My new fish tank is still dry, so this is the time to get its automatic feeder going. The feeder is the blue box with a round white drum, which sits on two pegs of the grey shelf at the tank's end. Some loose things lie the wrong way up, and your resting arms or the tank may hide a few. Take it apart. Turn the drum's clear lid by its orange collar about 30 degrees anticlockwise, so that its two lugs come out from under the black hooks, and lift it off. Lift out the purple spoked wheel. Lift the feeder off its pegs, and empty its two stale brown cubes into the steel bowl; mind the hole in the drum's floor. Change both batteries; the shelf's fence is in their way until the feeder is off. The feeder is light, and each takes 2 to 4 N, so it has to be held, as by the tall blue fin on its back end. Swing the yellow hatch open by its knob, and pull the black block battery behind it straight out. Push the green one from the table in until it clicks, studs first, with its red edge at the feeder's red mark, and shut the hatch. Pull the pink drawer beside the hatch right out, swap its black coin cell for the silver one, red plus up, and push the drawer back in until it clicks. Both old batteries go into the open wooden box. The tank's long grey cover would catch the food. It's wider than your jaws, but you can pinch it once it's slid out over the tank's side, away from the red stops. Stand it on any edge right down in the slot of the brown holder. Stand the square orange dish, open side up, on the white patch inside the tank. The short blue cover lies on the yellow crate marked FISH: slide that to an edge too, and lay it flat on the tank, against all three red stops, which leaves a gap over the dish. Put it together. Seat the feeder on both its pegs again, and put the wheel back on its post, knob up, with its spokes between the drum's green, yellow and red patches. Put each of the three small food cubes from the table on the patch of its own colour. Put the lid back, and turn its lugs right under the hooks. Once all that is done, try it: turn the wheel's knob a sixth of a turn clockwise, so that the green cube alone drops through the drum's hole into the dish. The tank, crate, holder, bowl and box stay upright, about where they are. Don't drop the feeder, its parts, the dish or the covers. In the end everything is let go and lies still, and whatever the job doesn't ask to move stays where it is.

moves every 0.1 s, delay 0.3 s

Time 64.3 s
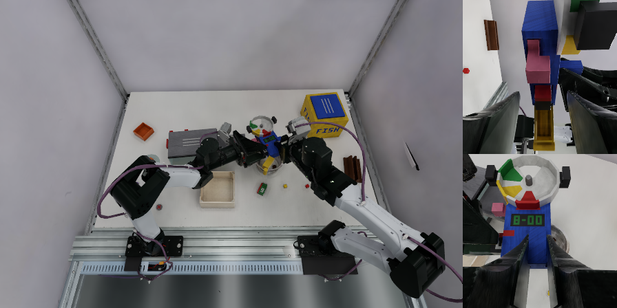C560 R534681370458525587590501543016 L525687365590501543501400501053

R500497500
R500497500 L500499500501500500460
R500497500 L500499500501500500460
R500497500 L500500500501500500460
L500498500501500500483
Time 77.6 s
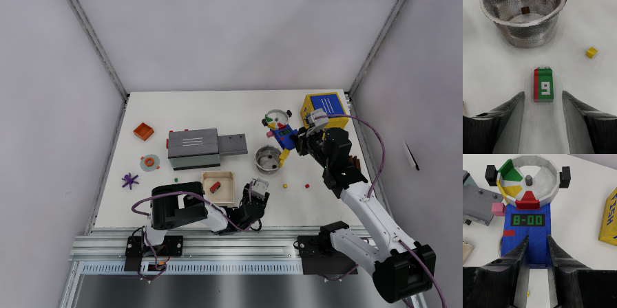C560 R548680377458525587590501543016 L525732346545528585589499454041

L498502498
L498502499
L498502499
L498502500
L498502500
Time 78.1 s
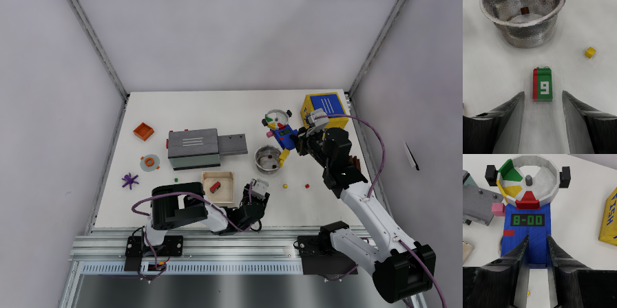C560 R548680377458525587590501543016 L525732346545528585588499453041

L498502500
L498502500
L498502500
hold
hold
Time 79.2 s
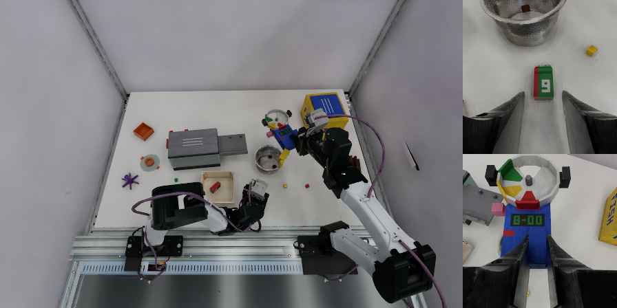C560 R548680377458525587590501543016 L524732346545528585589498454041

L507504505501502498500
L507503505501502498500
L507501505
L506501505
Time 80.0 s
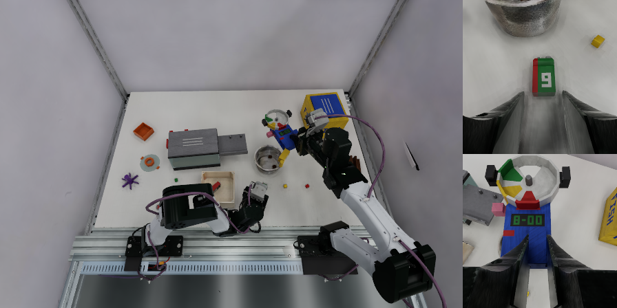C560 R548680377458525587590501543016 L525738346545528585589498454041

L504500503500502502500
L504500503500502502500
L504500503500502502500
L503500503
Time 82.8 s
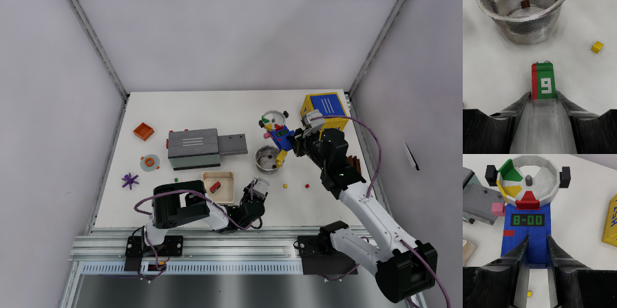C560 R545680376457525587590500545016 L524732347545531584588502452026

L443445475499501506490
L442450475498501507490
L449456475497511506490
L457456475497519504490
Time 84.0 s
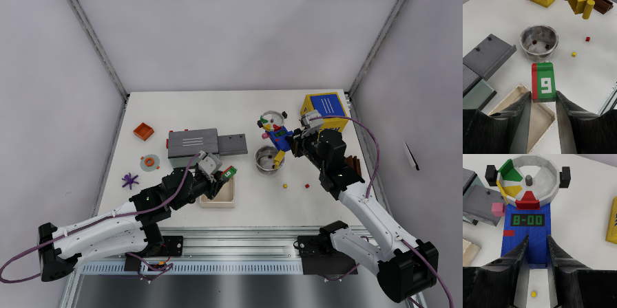C560 R544680376457525587590502543016 L492684339574528561564498423026

L567477538508511493490
L562469534509508491490
L550465526509506490490
L541469520508504491490
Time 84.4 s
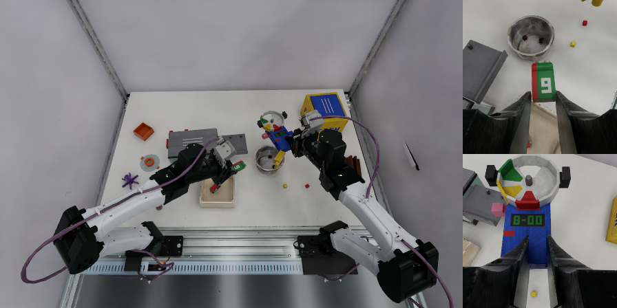C560 R544680376457525587590502543016 L502693351580540545549499413026

L531476511506504492490
L525480507506503493490
L520480505505503493490
L517480505505502493490
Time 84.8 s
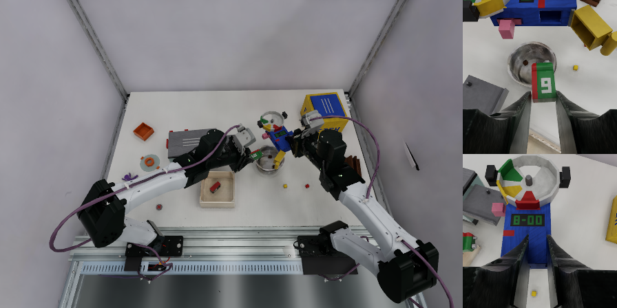C560 R544680376457525587590502544016 L516690360582537543546500411026

L513479504505502493490
L511480502505502493490
L510480501505502494490
L510481501505502494490
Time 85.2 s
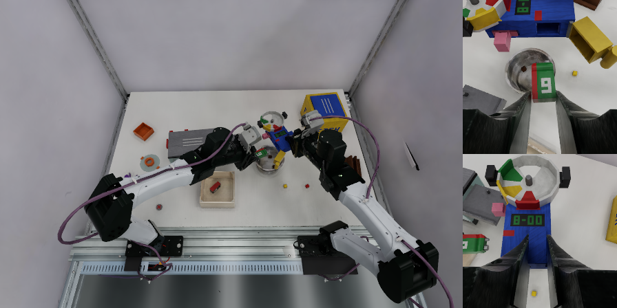C560 R544680376457525587590502544016 L519691362583537542545500411026

L510481501505502494490
L509482501505502494490
L507484501504501494490
L505488501503501496490
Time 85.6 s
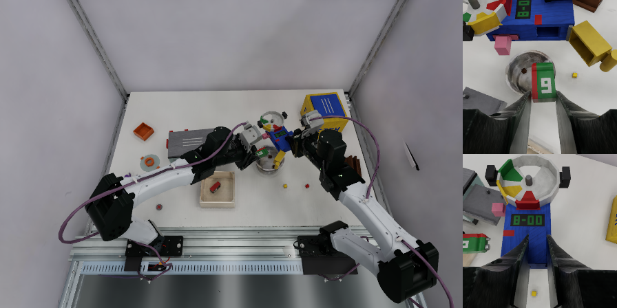C560 R544680376457525587590502544016 L520690362583536542545501411026

L503492500502501497490
L502496499
L501499499
hold
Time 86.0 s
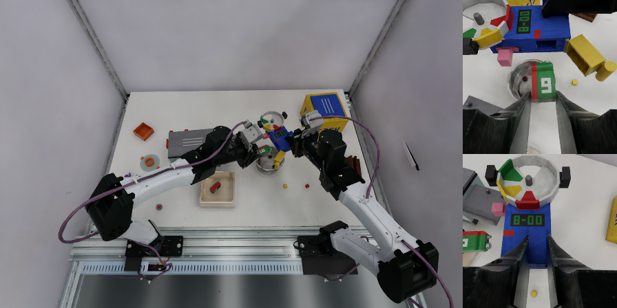C560 R544680376457525587590502544016 L522686362585531543544502410026

L499502499
L499502499
L499502499
L499502500
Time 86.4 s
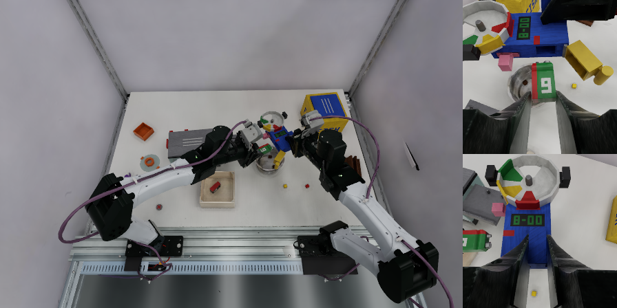C560 R544680376457525587590502544016 L522685362586529542544502410026

L499502499
L499502500
L499502500
L499502500
L499502499
L499502500
R497500500 L499502499
R494499499500501500490 L499502499
R492499498 L499502500
R492500499 L499502500
R497501501 L499502500
R501502502 L499502500
R503502503 L499502500
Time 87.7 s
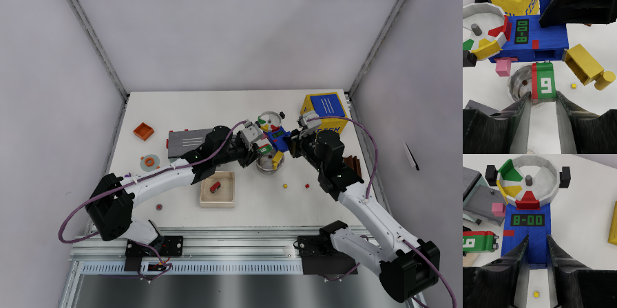C560 R542679375456524586589501545016 L522685362586529542544502410026

R502502502 L499502500
R502503502 L499502500
R501503502
R501503502
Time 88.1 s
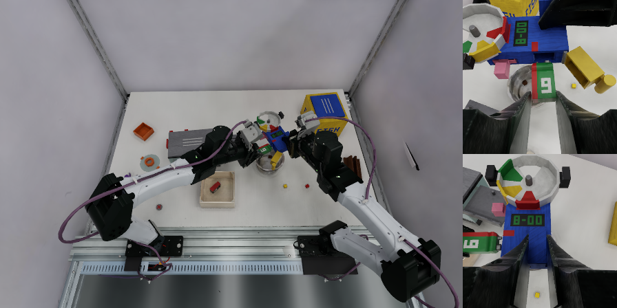C560 R541679374457524587590500544016 L522685362586529542544502410026

R500503501
R500502501
hold
hold
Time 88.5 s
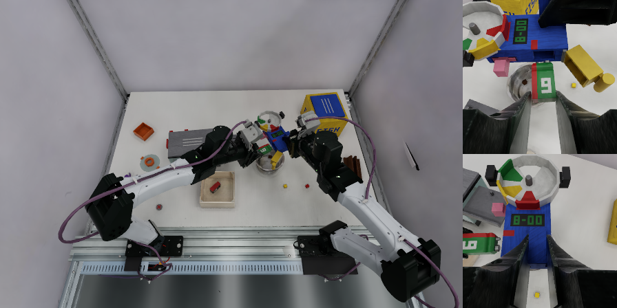C560 R541679375458524587590501543016 L522685362586530542544502410026

hold
hold
hold
R497500499500499500490
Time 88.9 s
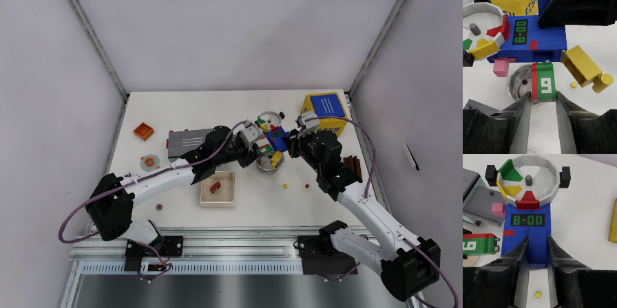C560 R541680375458525587590502543016 L522685362586530542544502410026

R494500498
R491500497501498500490
R489500497
R490499497501498500490
R491499498
R490498497
R488498495
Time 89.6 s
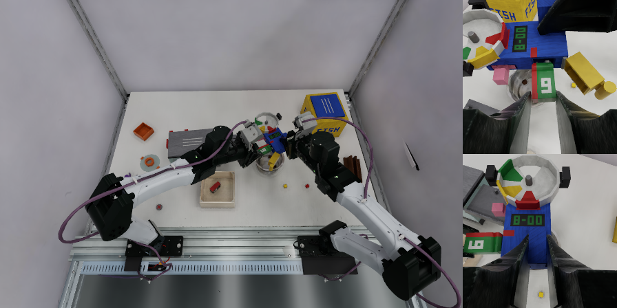C560 R539680374456525586589501545016 L522685362586530542544502410026

R486498494
R486498494
R489498495501499501490 L500498501
R493497498 L500498501
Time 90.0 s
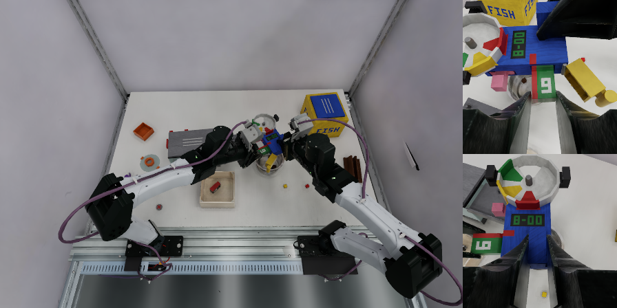C560 R536680372456526586589501545016 L522686362586531542543502410026

R492497498500498502490 L500497501
R489497497500496502490 L500497502
R488497496500495502490 L500497502
R487497495500494502490 L501497501
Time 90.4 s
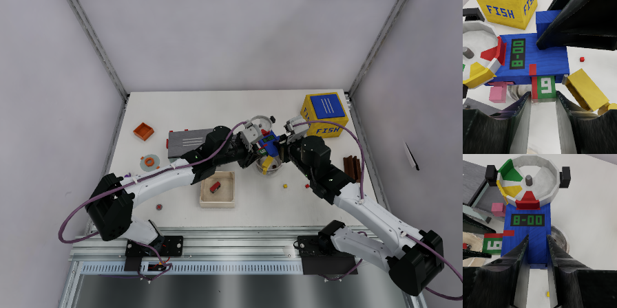C560 R533681371457526586589500545016 L522686362586531541543501410026

R485497494500493502490 L501497501
R486497494500493502490 L501497501
R486497493500493502490 L501497501
R486497493500493502490 L501497500
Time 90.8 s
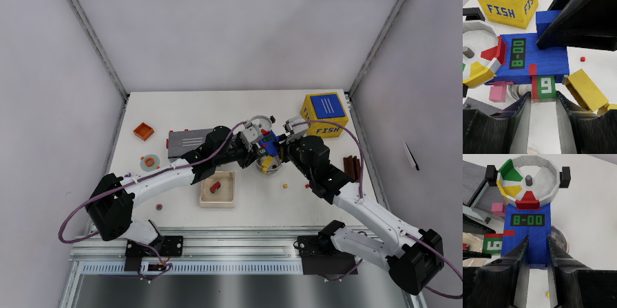C560 R533681371457526587590499544016 L522686362585531542544502410026

R486497493500493502490 L501497501
R486497493500493502490 L501497501
R486497493500493503490 L501497501
R486497494500493503490 L501497500
R487497494500493503490 L501497500
R487497494500493503490 L501497501
R487497494500493502490 L501497501
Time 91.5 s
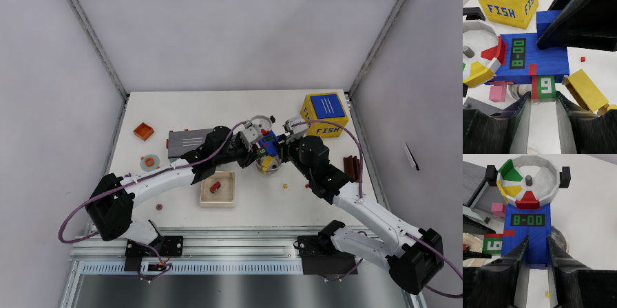C560 R533681371458526587590499544016 L522686362585531542544501410026

R488497494500493503490 L501497500
R488497494500494503490 L501497500
R489497495500494503490 L501497501
R489497495500494503490 L501497501
R490497496500495502490 L501497501
R495498498500497502490 L501497501
R496498499 L501498501
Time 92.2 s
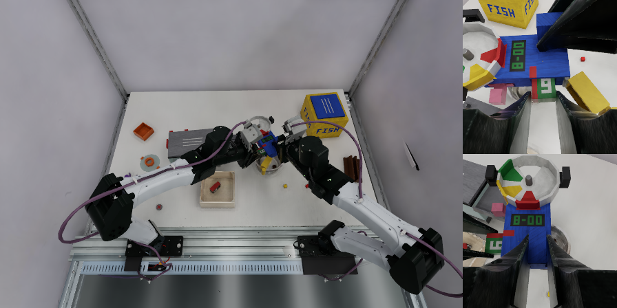C560 R532681370456526586589500546016 L522686362585531542544501410026

R496498498 L501498501
R496498498 L501498501
R496498498 L501498501
R496498498 L501498501
R496498498 L501498501
R496498498 L501498501
R496498498 L501498501
R496498498 L501498501
R496498498 L501498501
R501498501500500502490 L501498501
R507498503500503502490 L501498501
R506498503500502502490 L501498501501500500514
R506498503 L501498501501500500511
R506498503 L501498501501500500510
R508499504501504501490
R508499504501504501490
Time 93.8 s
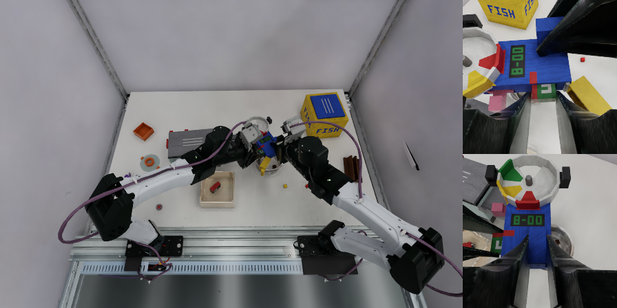C560 R531680370454525585588500548016 L522686362586530542543501410031

R508499504501504501490
R508499504501504501490
R508499503501503501490
R513500505501501500490
R517500507501499499490
R527501512 L499502499
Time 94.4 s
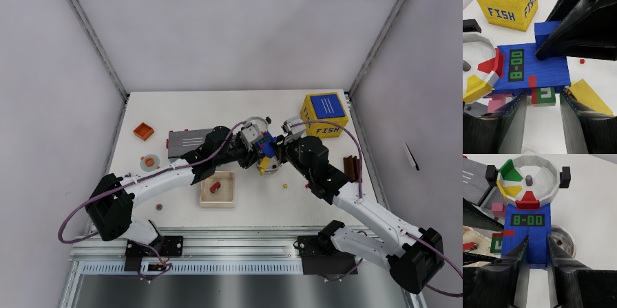C560 R530680370453525585588502548016 L522685362586529542543502410036

R538503518501503497490 L499503499
R539506517501507495490 L491499493494501498500
R533507512501509494490 L484495487490501495500
R522507506501508493490 L485494491478500487500
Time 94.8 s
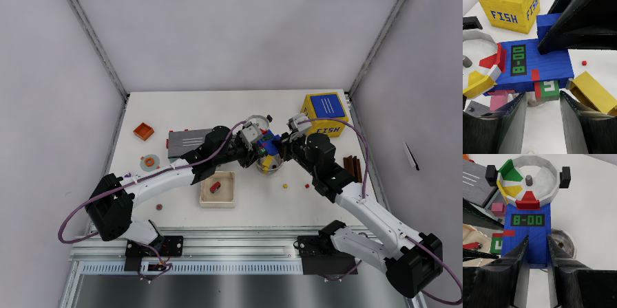C560 R533678371449523583585506551016 L522685363586528543544503410036

R519508504501507493490 L487496496467499479500
R518509504501507493490 L491504504458498475505
R518510504500507493490 L495512505454498473505
R518511505500507493490 L499515505452499472506
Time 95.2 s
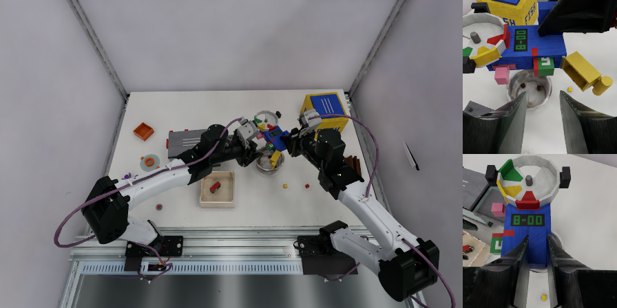C560 R539678374451522584587507549016 L520681362588524542544495410036

R517512505500508493490 L500515504452499472500
R517512505500508493490 L499510506452499471500
R517512505500508493490 L498507507453498470500
R516511505500507493490 L497507508453498470505
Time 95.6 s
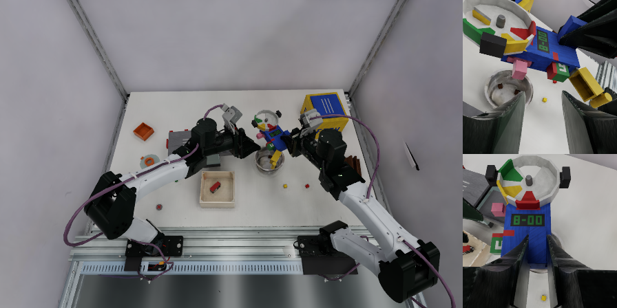C560 R540677374450522584587507549016 L518681368590515540541447426042

R514508505500507495490 L496508507452498470505
R511505504500505496490 L496509506456498474505
R506504502499503498490 L495509505460498477500
R503503500 L495508503468499482500
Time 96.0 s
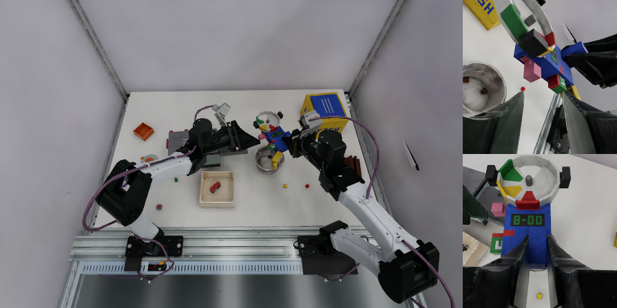C560 R542679375453523585588504547016 L518683373591507540528417452044

R500502499 L494509502474500486500
R499503499 L494512500479500490500
R499502499 L494514499483500494500
R499502499 L494514497487501497500
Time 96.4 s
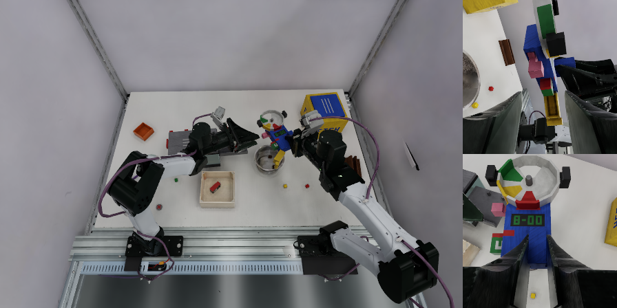C560 R544679376457523587590501544016 L518684376591501542509402482047

R499502499 L494513497490501499500
L494514497492501500500
L495515497493501500500
L495515497493501501500
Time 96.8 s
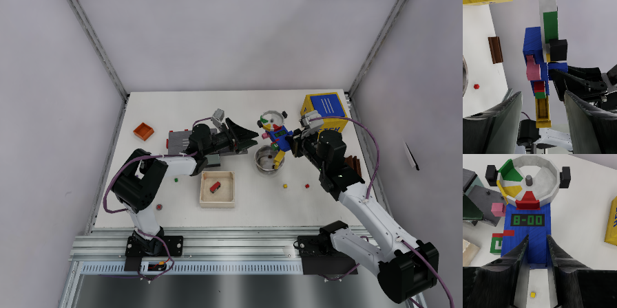C560 R544680376457524587590501544016 L518684377590498543501400493047

L495514497494501501500
L497509497496501501500
L499505498
L500502499
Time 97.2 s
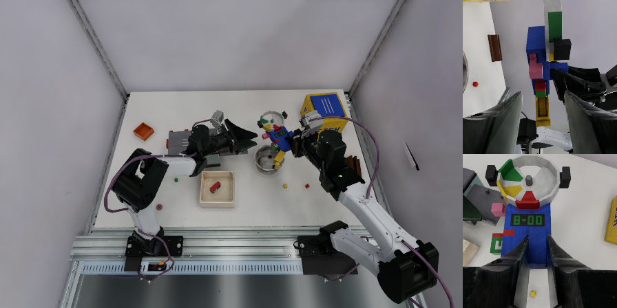C560 R544680376457525587590501544016 L517686377590500543501400498047

hold
hold
hold
R494499497500502500490
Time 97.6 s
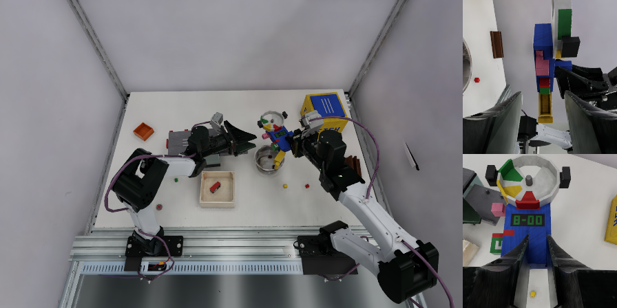C560 R544680376458525587590501544016 L516687376591501542501400500047

R489499494500504500490
R484498491500504500490
R483497491
R489497493500504501490
R496496497500505501490
R497495498501504501490
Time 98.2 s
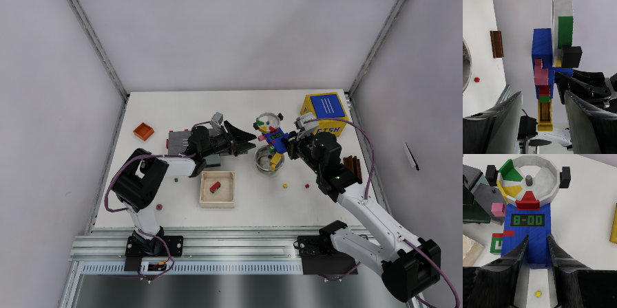C560 R540680373456525586589501545016 L516687376591501542501400500047

R496495498501503501490
R493494497
R493494497
R493494497501501501490
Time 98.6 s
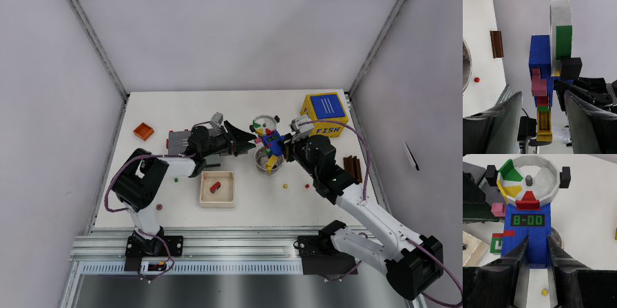C560 R537681372457526587590501544016 L516687376591501542501400500047

R494495498
R495495499
R496495500
R498495501
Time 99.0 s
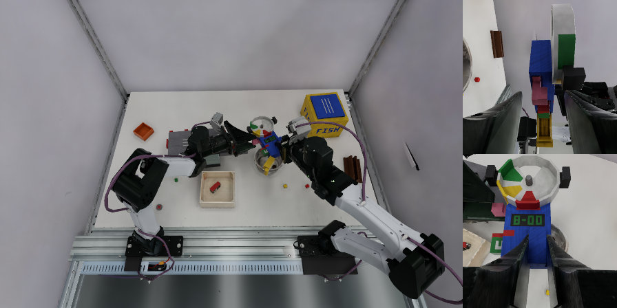C560 R535681370456526586589501545016 L516687376591501542501400500047

R499495501
R499495501
R499495501
R499495501
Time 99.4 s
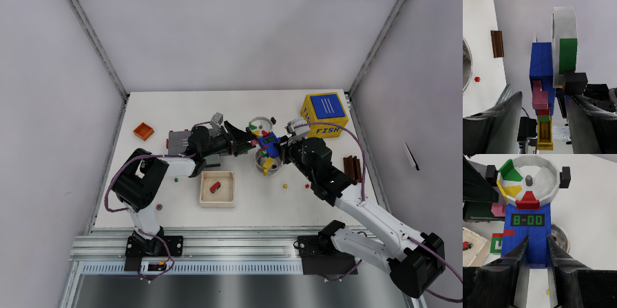C560 R534681370456525586589501545016 L516687376591501542501400500047

R500495502
R500495502
R499494501
R499494501
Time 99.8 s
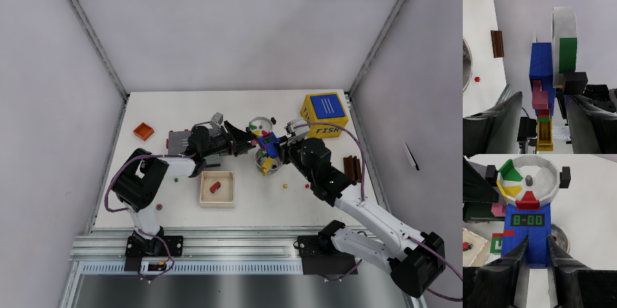C560 R534681370457526587590501544016 L516687376591501542501400500047

R499496500
hold
hold
hold
